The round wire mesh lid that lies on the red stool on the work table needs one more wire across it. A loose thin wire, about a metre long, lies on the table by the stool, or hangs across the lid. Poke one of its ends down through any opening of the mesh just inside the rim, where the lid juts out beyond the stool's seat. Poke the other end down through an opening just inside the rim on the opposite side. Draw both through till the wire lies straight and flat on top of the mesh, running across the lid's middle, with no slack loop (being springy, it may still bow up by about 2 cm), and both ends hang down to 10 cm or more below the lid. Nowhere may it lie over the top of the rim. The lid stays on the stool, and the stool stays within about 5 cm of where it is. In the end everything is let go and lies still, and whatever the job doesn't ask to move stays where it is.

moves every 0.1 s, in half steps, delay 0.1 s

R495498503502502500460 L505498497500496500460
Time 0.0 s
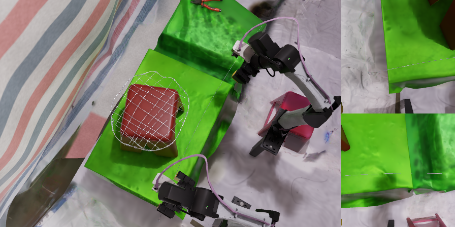C572 R567816407456585528550498587094 L497820284461589525550498587095

R492498506502502499460 L510496492500490500460
R483494512507506498460 L521492483500478500460
R472492520509510498460 L535488476500468500460
R461484525515512500464 L548482467498458501463
R457474532518516501483 L556482458498452500482
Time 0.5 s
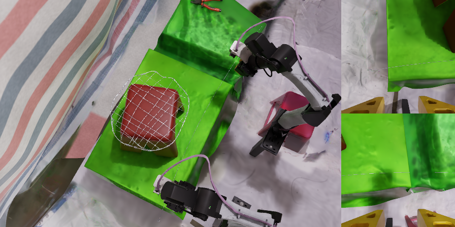C572 R564817408460587530552494585012 L500818282458588521540498592013

R456468536522518502500 L559484453499446498500
R455468538522518502500 L558486451497444497500
R457472539522520502506 L558486451497442497505
R457472539520520501506 L556482448496442499505
R457472539520520501507 L554482443500442506506
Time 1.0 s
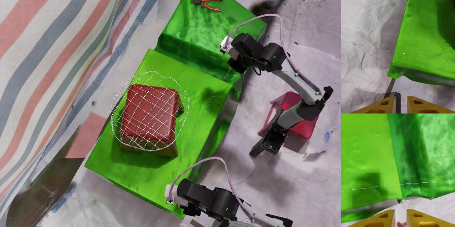C572 R556815413466584542558484580012 L510816276454589507511498599012

R470474530518516502500 L538484454500456506500
R485480519514512503500 L525490465500470506500
R495482511509508504500 L514498479498484501500
R494482509507504506500 L507502487496490499500
R492482506505502505500 L506502491497494497500
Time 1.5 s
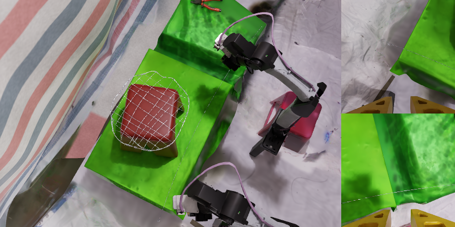C572 R553814416470582548562479576015 L514813271450587500494496600014

R493482504505502505500 L506504491497496497500
R493484504505502505500 L506502493
R493494502 L503502495
R496498501 L503502497
L503502497
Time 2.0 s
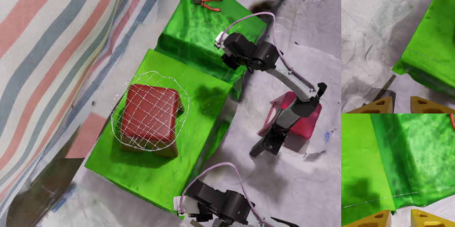C572 R553811417468580550563479575015 L515814270450587498492497600014

L502502499
hold
hold
L502502499
L502502499
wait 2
L504502499
R501510502500504500500 L502510500499498498500
R501518502500510502500 L500518502499494498500
R506542508499522504500 L493540504498486500500
R512562509497532503500 L483552508500478502500
R520572511499542506500 L472562512502470507500
R521568516501550511500 L458560518506462516500
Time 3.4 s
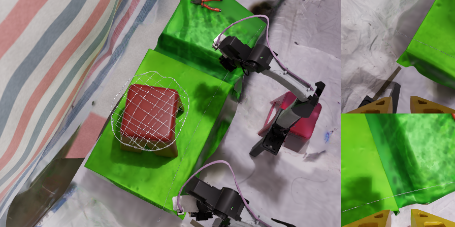C572 R553821418475582552571479567015 L516824270459591491486504599014

R523568516504554516505 L451562521507460520505
R522568520504558516505 L447560524509458523505
R524570520506558516500 L445560523511456523500
R522570520506560516500 L444562525509456521500
R524578520505560514500 L444568527509458521500
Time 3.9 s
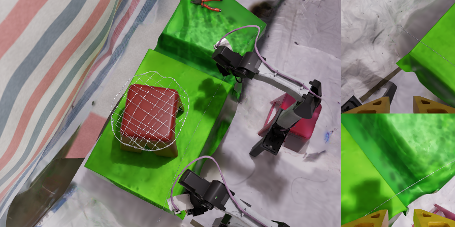C572 R556837420489581558590484540020 L512840272461590480464506593019

R522580520503558513500 L446570526507458520500
R524588520501558511505 L446570526507458520505
R524594518502558509505 L448568526507458520505
R528594519502560509500 L448570526507460520505
R530592520502560507500 L450574527507460520500
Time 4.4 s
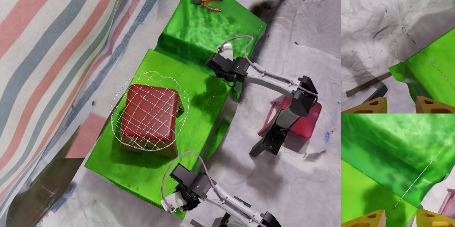C572 R557853422503581559599491508024 L507857275466589469444507582024

R532592520502560507500 L452574525508460518500
R536592519500560506500 L452576525508460518500
R541588519501560504505 L456572526506462518500
R541578517501554502500 L459566523506466518500
R538566512502546500500 L464552520506470516500
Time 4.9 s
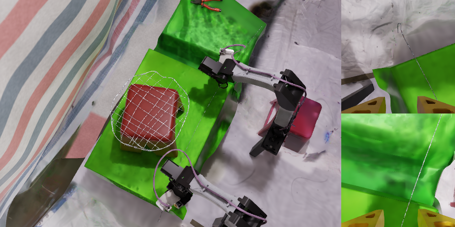C572 R558870425516582555597497475029 L502873279472588462427506568025

R539556508500538498500 L469542515504476516500
R538546505499532496500 L474534514505480514500
R541542502500526494500 L477530511503482513500
R539536500498522493500 L479526509501484511500
R537532499498520491500 L482522508502486509500
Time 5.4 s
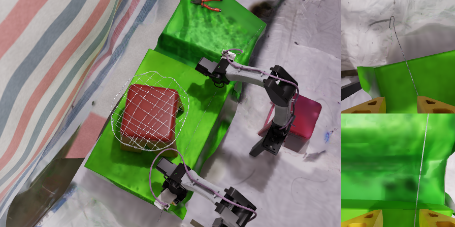C572 R559878426522583552591502458029 L499880281474588460419502559025

R537528499497516489500 L484516506500490508500
R538530497497514489500 L482512506502492509505
R537526499497514489500 L482512508502492509505
R537526499496514491500 L482516508502490509500
R538524497495512488500 L484514506500492508500
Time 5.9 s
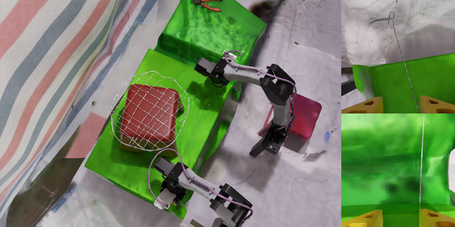C572 R559881427524583551587504452029 L498884281475588459416502555029

R536518497495508488500 L484506506500494508500
R534514494495506488500 L484500506502496509500
R533512494495504488500 L484498504502498509500
R533512494495504488500 L484498504500498508500
R533512494495504486500 L484498504500498508500
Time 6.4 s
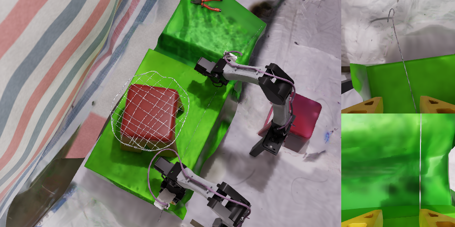C572 R560882427525583550586505450029 L498885282475587458416501553029

R533512492495504488500 L487498503500498506500
R527510490495502488500 L491498504
R518506492498500491500 L493498502
R509500498 L495498503
hold
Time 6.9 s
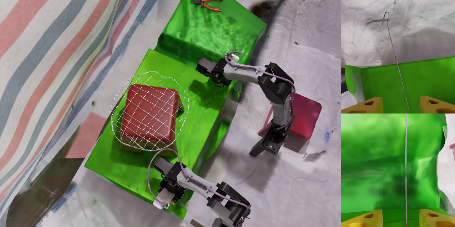C572 R564884426530583548586499448029 L496885282473587458415499553029

hold
hold
hold
hold
R499510498 L502510500500498500500
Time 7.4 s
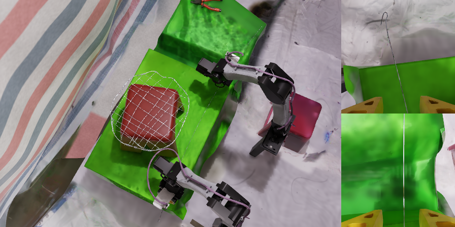C572 R564883426530582548586499448029 L496885282473587458415499553029

R497518495 L503520503500496500500
R494536492500502502496 L505536505500492500494
R490544491 L506546508500492500494
R489542493 L508546508500492500500
R485536494503502505500 L511542505500494498500
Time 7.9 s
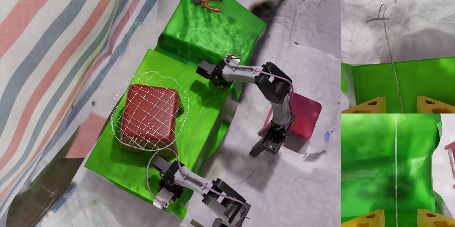C572 R566890425533582546585495447026 L496890284474587457413499549024

R480528497504502507500 L512536501
R480526497502500507500 L513532499500496498500
R484520496503500505500 L515528500
R486518499 L515528500
R486518499 L515528498
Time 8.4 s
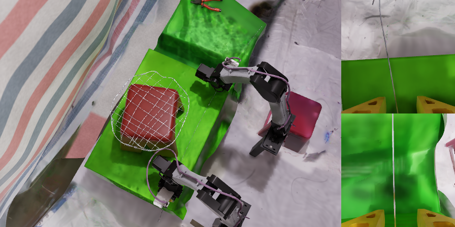C572 R565894424533582546584497446026 L495895284475587457412497547024

R488518499 L516526496
R488516499 L516524496
R488514499 L516526496
R488510499 L516526496
R488508497 L516526496
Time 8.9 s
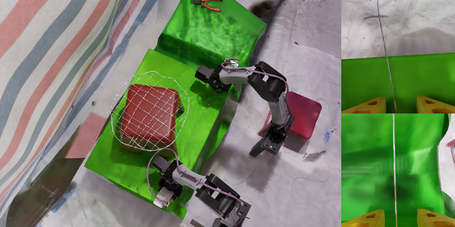C572 R565896425533582547584497446026 L495895284474586456412497547024

R489508495 L516526496
R489508495 L516526496
R489508495 L516526496501498494500
R489508495 L517526496502498492500
R489508495 L517526496502498492500
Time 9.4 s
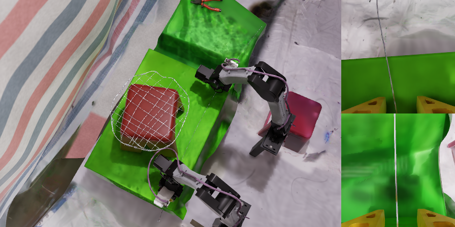C572 R565896425533581548584497446026 L495895284473585456412497548024

R489508495 L517526496502498492500
R489508495497500505500 L517526496502498492500
R491506494497500505500 L517526496502498492500
R491506494497500505500 L517526496502498490500
R491506494497500505500 L517526496502498490500
R493506494497500505500 L517526496502498490500
R493506496 L517526496502498492500
R493506496 L517526496502498492500
R493506496 L517526496502498492500
R493506496 L517526496502498490500
R493506496 L517526496502498490500
R493506496 L517526496502498490500
R493506496 L517526496502498490500
R493506496 L517526496504498493500
R493506496 L517526498504498493500
R493506496 L517526496502498490500
R493500496 L517518496502498490500
R493496496 L517510496502498490500
R493496496497500503475 L515510498504498493476
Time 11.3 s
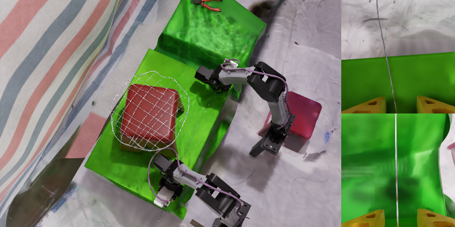C572 R565896425534581549584497446026 L495895284472585455412497548024

R493496496497500503475 L515510498504498493476
R493496496497500503493 L513510499504498493492
R495496497 L513510499504498493500
R495496497 L513510499504498493500
R495496497 L513510499504498493500
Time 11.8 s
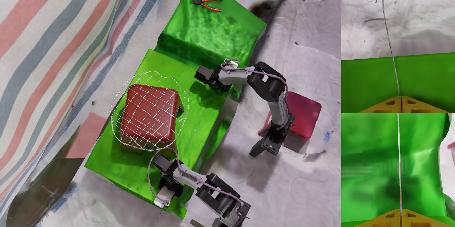C572 R565896425534581549584497446000 L496895284473585455412498548001

R493490494 L511502499504498493500
R492484490 L511494497504498493500
R488468481499498506500 L507476489506498493500
R485454469499496506500 L502460482504500493500
R483434444500490506500 L494434466504506493500
R489422429503488505500 L484412457503514495500
R508414434510486502500 L479410451503520497500
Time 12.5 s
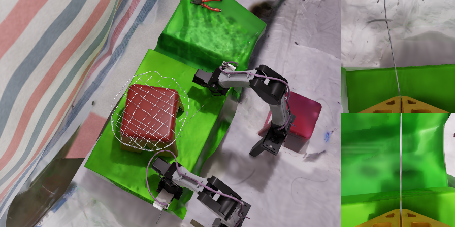C572 R557892415523586546587503451000 L494890280474586456412498547001

R527418441515486500500 L478418447501526494500
R536428449515488498500 L484432450500528494500
R533434451517486496500 L482436450500532492500
R529436450519486499500 L479436453501534494500
R528438454521486499500 L476438457501534494500
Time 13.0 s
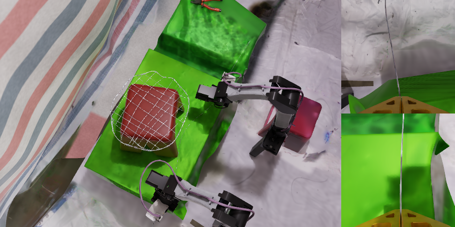C572 R556882398510587549592510463000 L489878268470586459418499557000

R527438457522486502500 L467438469503540497500
R526438463524484504500 L460436480504546499500
R523444481524486504500 L456442501504554501500
R521448497526488504500 L452446519505558503500
R520458519526492504500 L448454543505560505500
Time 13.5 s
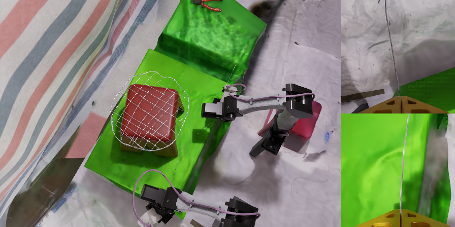C572 R555876384495586550595519476001 L483871262466588466433503574000

R518464527526494504500 L446458552507560506500
R512464534525494506500 L444460558507560506500
R506462534527492507500 L443464562507562506500
R504466534527490507500 L442474566505562505500
R503470536527490507500 L443480572505562505500
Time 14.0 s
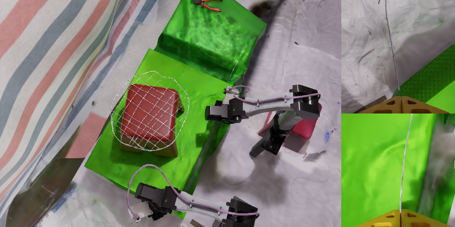C572 R555875382488586550595524481000 L475867269458588480460502592000

R500480539527492507500 L443494580507562506500
R498488541527492507500 L439504586506562508500
R497498543527496507500 L441518588508558508500
R496504547526498504500 L440524590508556508500
R496502547526500504500 L444516581510548511500
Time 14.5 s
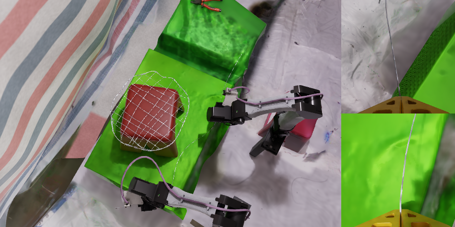C572 R553879382481584550595529487000 L467874281458590494492503600000

R496508548526502504500 L443516578511544513500
R500516549524502502500 L443518580511542515500
R501516552525504500500 L445516577511540515500
R499516551525504500500 L445524577511538513500
R498514549523504500500 L447522571511536513500
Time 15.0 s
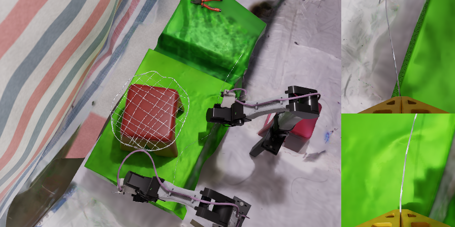C572 R551885383477583551594532490000 L461885292459591504514501599000

R502506548523506500500 L452510560511530515500
R505502547523506500500 L458508553511526515500
R507500545523506500500 L461502548511522515500
R511500546521506497500 L464504545509520513500
R513496545522506495500 L467498539510518511500
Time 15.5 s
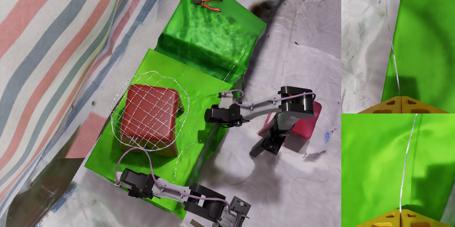C572 R550890384475582551594534491000 L456893297459591510525501597000

R513494545522508495500 L470494538510516511500
R514492543522506495500 L470490536509514513500
R516494543522508495500 L471492534509512513500
R518494542522508495500 L475496533510512511500
R518492542520508493500 L478496531508512508500
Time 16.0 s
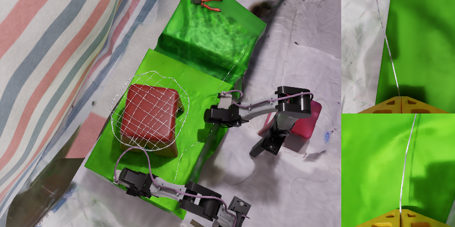C572 R549892385474582551593535491000 L454895299457589512528501596000

R518492544520508493500 L482502531509512506500
R518492544520508495500 L484508529507512504500
R516488543522508495500 L489508526507512504500
R518486542522506495500 L494508525506510501500
R519486540520506493500 L498508522506510500500
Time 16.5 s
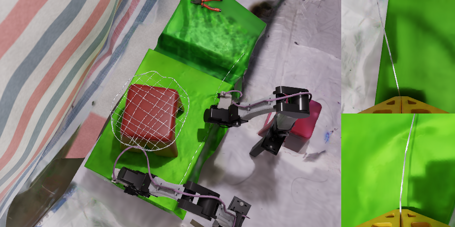C572 R548893385474582551593535491000 L451895300455588514530501595000

R521486540520506493500 L501508521506508500500
R519486540520506493500 L501508521506508500500
R517486537520506493500 L501508521504508499500
R515486531518506494500 L504508517504508499500
R511486523516506496500 L505508514503506497500
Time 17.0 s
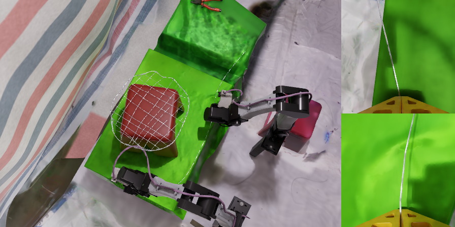C572 R550893388476580555594533491000 L450895302454587516531500595000

R508490517511504497500 L506508508503504497500
R506492510508504500500 L507508504
R503494505 L508508502
L508508500
L508508500
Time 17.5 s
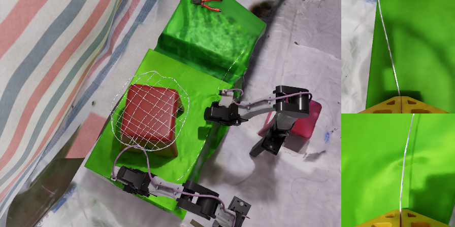C572 R551891390479577560594532492001 L450895303454587518533498594000

L508508500
L508508500
L508508500
L508508500
L508508500
L508508500
L508508500
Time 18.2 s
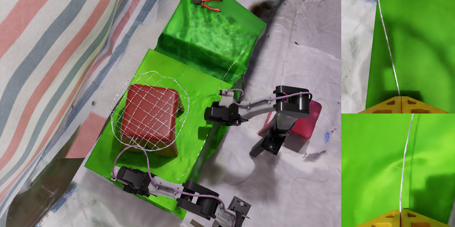C572 R551891390479577560594533491001 L450895303454587518533498594000

L508508500
L508508500
L508508500
L508508500499502496514
L508508500499502496508
L511506499499500496513
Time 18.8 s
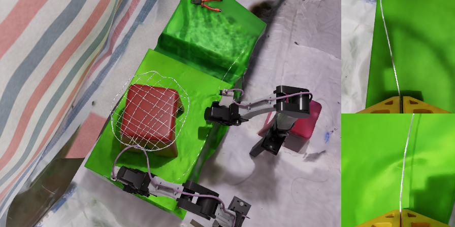C572 R551891390479577560594533491000 L450895303454587518533498594010

L513502497499500496507
L520490493499500496516
L530476489497498495511
L555460479497492497509
L578444470499484498500
